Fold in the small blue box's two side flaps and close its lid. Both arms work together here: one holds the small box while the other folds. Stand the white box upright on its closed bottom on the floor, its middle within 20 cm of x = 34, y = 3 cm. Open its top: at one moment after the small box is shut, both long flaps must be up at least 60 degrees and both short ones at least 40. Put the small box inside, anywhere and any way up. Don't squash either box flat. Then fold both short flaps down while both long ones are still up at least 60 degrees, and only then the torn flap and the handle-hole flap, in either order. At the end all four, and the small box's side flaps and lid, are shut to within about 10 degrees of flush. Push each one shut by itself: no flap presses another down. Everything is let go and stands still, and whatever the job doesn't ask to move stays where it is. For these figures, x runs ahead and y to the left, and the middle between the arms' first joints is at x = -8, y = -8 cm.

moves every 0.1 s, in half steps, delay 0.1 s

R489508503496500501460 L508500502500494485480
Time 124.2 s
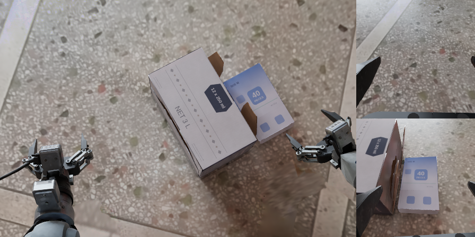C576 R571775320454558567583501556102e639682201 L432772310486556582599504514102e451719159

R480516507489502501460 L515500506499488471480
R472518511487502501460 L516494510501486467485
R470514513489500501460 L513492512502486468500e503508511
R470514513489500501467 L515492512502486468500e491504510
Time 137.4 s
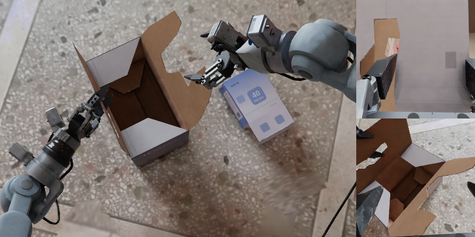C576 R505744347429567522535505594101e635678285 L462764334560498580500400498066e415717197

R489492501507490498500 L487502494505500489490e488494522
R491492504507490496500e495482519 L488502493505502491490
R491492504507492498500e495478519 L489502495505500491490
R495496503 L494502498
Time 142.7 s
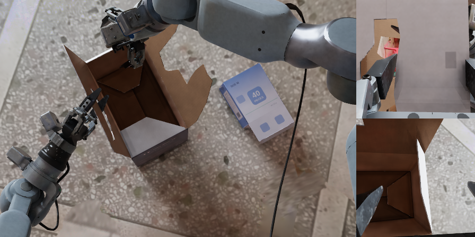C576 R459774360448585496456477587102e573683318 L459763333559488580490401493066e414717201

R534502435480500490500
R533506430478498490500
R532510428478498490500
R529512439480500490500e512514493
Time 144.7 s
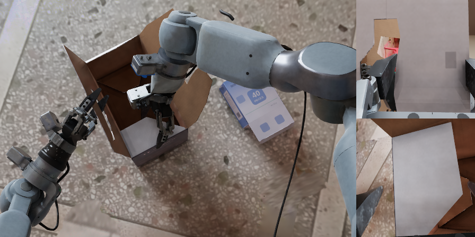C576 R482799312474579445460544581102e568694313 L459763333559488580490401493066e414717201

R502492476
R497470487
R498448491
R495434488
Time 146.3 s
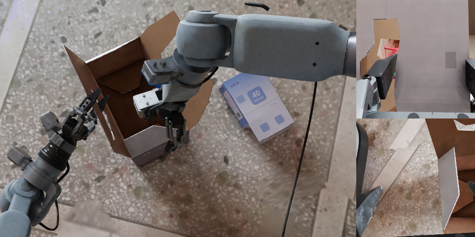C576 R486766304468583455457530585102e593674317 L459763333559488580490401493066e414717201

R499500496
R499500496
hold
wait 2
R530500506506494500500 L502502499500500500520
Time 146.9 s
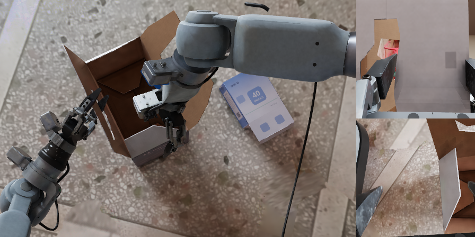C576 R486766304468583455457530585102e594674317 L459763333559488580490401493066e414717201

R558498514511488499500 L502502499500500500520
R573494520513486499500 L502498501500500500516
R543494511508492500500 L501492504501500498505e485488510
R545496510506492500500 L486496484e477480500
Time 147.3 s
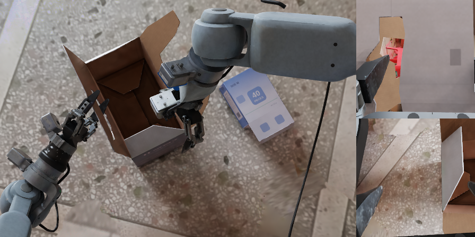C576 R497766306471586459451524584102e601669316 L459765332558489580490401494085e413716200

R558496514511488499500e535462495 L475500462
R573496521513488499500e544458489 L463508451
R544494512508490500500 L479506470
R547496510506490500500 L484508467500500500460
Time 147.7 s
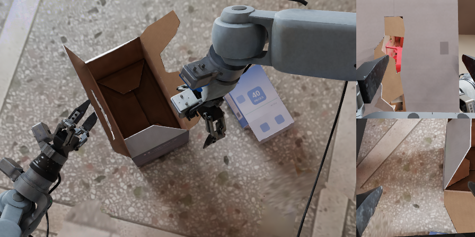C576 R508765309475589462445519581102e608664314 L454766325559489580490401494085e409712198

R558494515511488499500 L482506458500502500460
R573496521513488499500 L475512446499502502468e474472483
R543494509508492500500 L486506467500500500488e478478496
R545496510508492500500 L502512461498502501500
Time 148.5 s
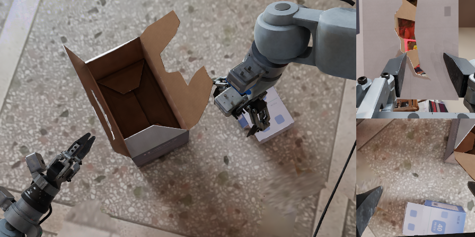C576 R531765316481594472432507573102e622657306 L453770305564492576494400495045e404706191

R554510531513486499500e529502477 L526516432497508503500
R549520540513486499500e522508481 L530520434497508503500
R540528544513486499500 L535522437499510504500
R534528544511490499500 L533520447499508504500
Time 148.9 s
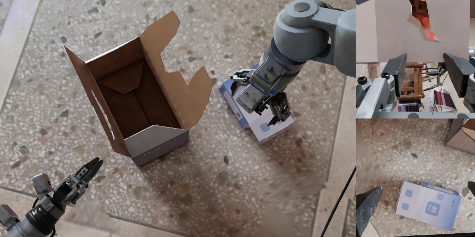C576 R540768322483596479425502566102e626657303 L458775294569496572498400497045e403704187

R528534549511490499500 L533520461499508504500
R522542556511490499500 L540524467497510505500
R520544557511490499500 L543528472497510505500
R522546558511488499500 L548532482498512506500
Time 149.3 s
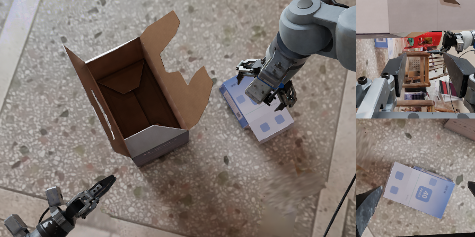C576 R545775333485598485420497559102e625658303 L466780285574500567502400498045e403704186

R521548560511488499500 L555536494498512506500
R519548559511490499500 L553536502498512508500
R513530537507494498500e491520504 L531522502499508504500
R515530537507494498500e491522502 L531524506499508504500
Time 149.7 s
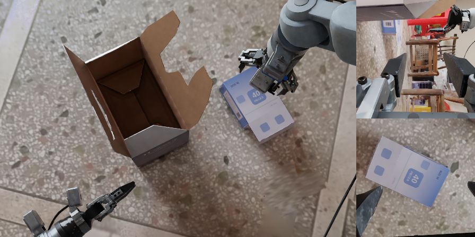C576 R548784344487599492415493552102e621662306 L477787283580505560507400500045e406708190

R511538551510490501500 L544536506498510508500
R517546560513488499500 L558538507498512508500
R514530535506494500500 L534522505499508504500
R513536528504496499500 L509506506
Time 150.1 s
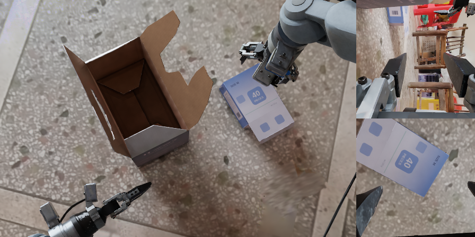C576 R550791353487599497411489545102e618666307 L486794284584510553511401500045e409712193

R511550538508492500500 L495500503
R514558539509492498500
R514538524505496497500
R510532517502496499500
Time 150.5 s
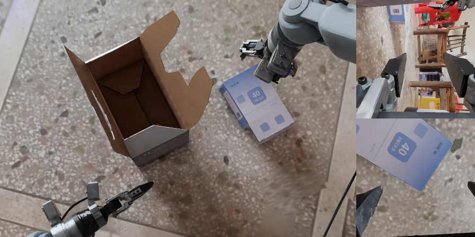C576 R551799359487599501409487540102e614669309 L486794284584510553512401500045e409712194

R504534516502496499500
R507536512502498499500
R506528510502498499500
R506522508
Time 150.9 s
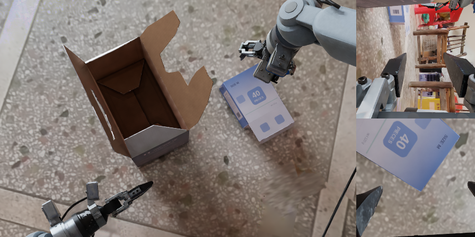C576 R552805361487599503408487538102e611672310 L485794284584510554512401500045e409712194

R502518507502498499500e495518497
R504516507e497516495
R503514505
R502512509502498501500
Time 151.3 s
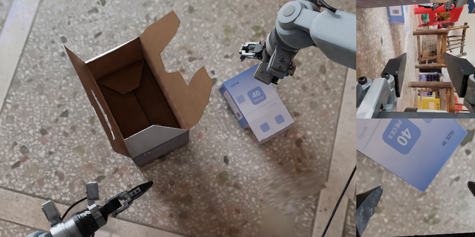C576 R552809362487599504408487537102e610675310 L485794284584510554511401500045e409712194

R500512508
R501510504
R501506502
R504502501
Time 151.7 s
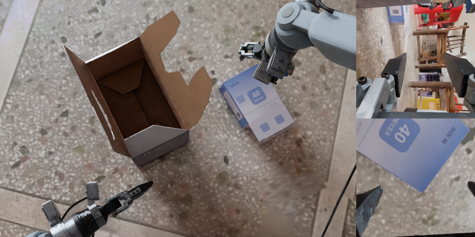C576 R552810363487599504408486536102e609676310 L485794284584510554511401500045e409712194

hold
hold
R500532500
R501562498
R503558495
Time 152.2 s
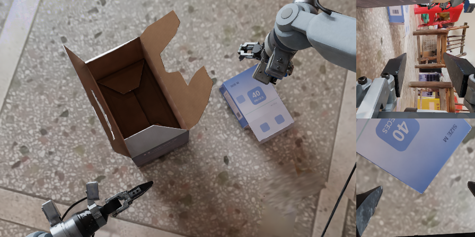C576 R551816363486599505408486535102e606679310 L485794284584510554511401500045e409712194

R508556494
R503564497
R502548492
R501524482
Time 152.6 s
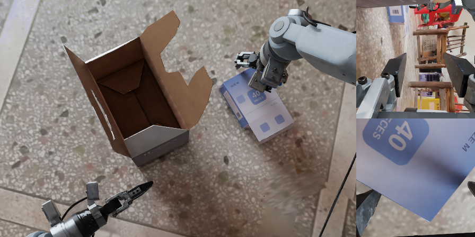C576 R551827361487599504407486535102e601685310 L485794284584510554511401500045e409712194

R493510473
R481508445500508500500
R479504430500514500500
R473500422498514501500
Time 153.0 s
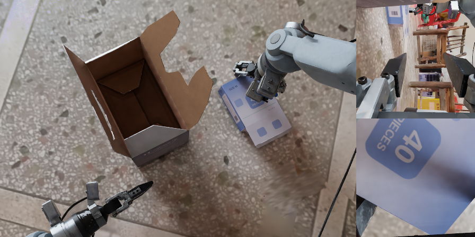C576 R550828354488599507410487541102e604687308 L485794284584510554511401500045e409712194

R469498423498514501500e531512475
R470498426499514502500e529516475
R469498421499516504500
R473498422498516501500
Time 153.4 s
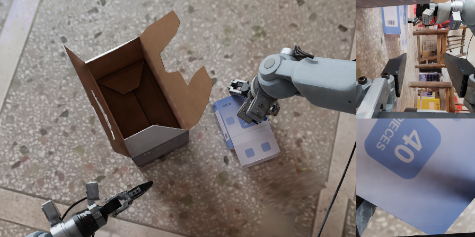C576 R546828342489599508414486550102e609688304 L485794284584510554511401500045e409712194

R473498422498514501500
R473498424498514501500
R474500425498516501500
R476500427499514502500
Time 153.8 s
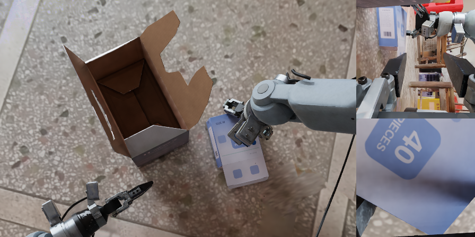C576 R541828326490599508422487561102e612691300 L485794284584510554511401500045e409712194

R475498429499514502500
R481498441498512501500 L522514494499502502500
R483498456498508501500 L542526489499506504500
R505478495501504504500e527496482 L557532482497508505500
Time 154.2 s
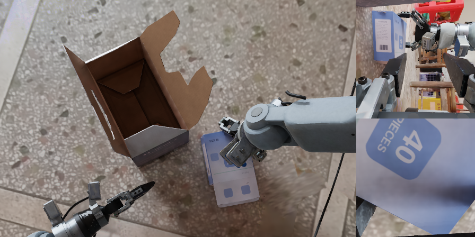C576 R538828316490599509426487566102e614692298 L488795283584510553512401500045e410713195

R523456523500500506500e546474481 L550534482497508505500
R534438530503500511500 L548530484498508506500
R522430520504500518500 L545530485498506506500
R514442508502500515500 L530524489497504503500
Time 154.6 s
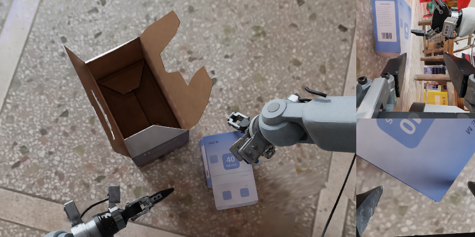C576 R543820318484598510428482567102e622687294 L498801280587514548516401500045e414716196

R516452502503498521489 L537526487497506503500
R521456491504498530489 L544534483498508506500
R527476491502500515491 L530522489
R521486485500500515500 L523524490497504503500
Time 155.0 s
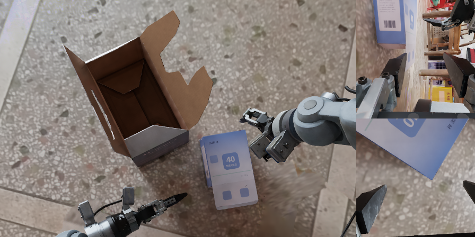C576 R549811318469594512431469566091e635677286 L507805277588516544518402500045e417719198

R512482487502498523500 L523528490
R533488486503500519500 L532526488499504504500
R519496491502500509500 L517518490
R515496491500500506500 L509518490
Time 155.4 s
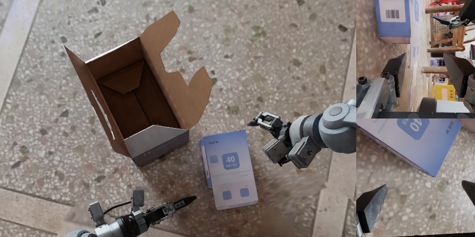C576 R551808315457589513435459564091e640673281 L511809276589518542520402500045e420721199

R510492494501500511500 L510518492498502501500
R519494493502500509500 L515518490
R517498492502500507500 L510514492
R514498495500500506500 L508514494
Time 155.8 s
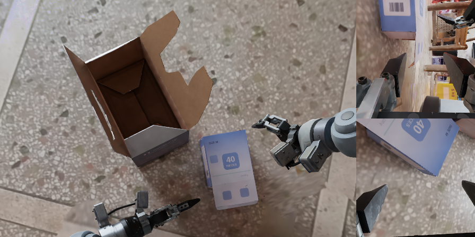C576 R552806314450585514438453563091e642671279 L514811275589519541520402501045e422722200

R512498495500500506500 L508514492499502502500
R513496497502500507500 L511514490
R512498495500500506500 L508512494
R509500498 L505508497
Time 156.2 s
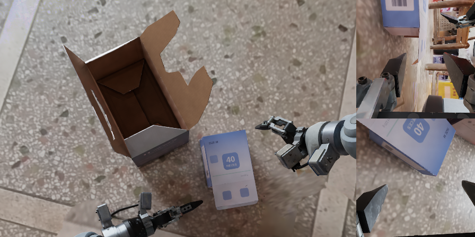C576 R554805313445583514440450563091e643669278 L515813274590519540520402501045e423723200

R506502502 L501506498
L501504498
L501504498
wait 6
L519504507502500501500
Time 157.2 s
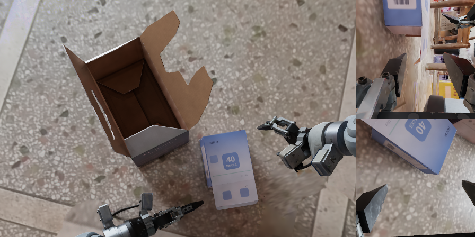C576 R555805313445583514441450563091e643669277 L516814274590519540521402501045e425724201

L538508514504498501500
L551510520506496502500
L547512519506496502500
L545514516504496501500
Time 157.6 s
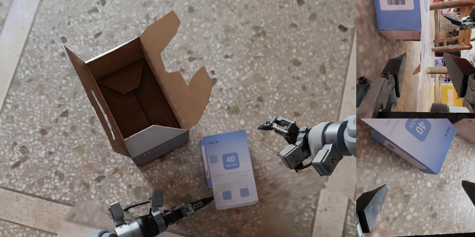C576 R555805313445583514441450563091e643669277 L523815277589519542521402498045e429726202

L545514518504496501500
L527506509502496501460
L508498500500498500460
L496494499500500500467
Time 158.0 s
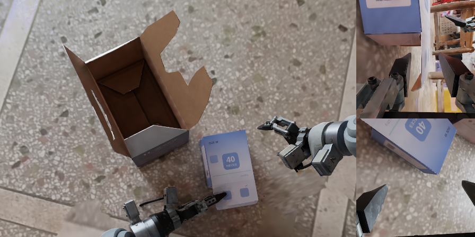C576 R555805313445583514441450563091e643669277 L530817279588518545522403496023e434729204

L499488504500500500487
L497494503
L494496500
L484488490489494493500
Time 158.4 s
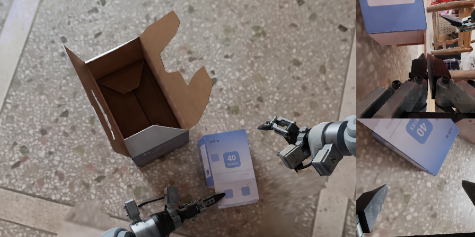C576 R555805313445583514441450563091e643669277 L531814280588517544521402496003e433728202

L474478481477488486500
R484498481501498511500 L472472474474486483498e482486443
R471498461503498521500 L480462476474488481498e484484442
R471504447502498525500 L478462480474486481498
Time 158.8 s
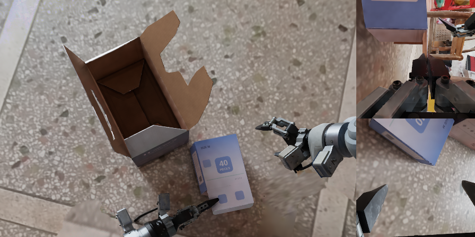C576 R552804312441579515444445562091e643670277 L526811275586517548512402512002e429726195

R471506445502498525500 L476462481474486481498
R472506449502498523500 L479462478474488481498
R471506447502496523500 L477464477474490483498
R471506447503496526500 L477464479472490482498
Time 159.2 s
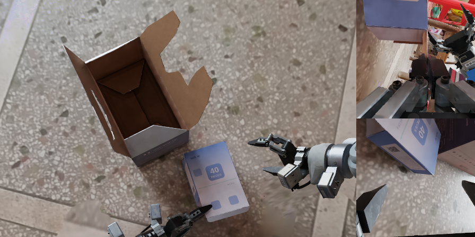C576 R545804302427566516454434560091e642674276 L522804271584516553497405533002e425722186

R471510445502498525500 L476462481472490482498
R476518444500498523500 L478466480475490485498e460466481
R478518449501498519500 L480470482478492488498e459468491
R486518459502498515500e486542484 L490478483484498492498
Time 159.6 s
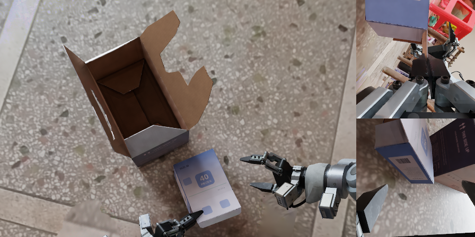C576 R538805291415549516467425557091e638684275 L515798267581518556483416552002e419716180

R488516468501500511500e488536482 L495478488488498493498
R492514477502500509500 L494482490489496493498
R491510481502500509500 L493486494491496494498e478484506
R494510484 L493488496493498496498e476486514
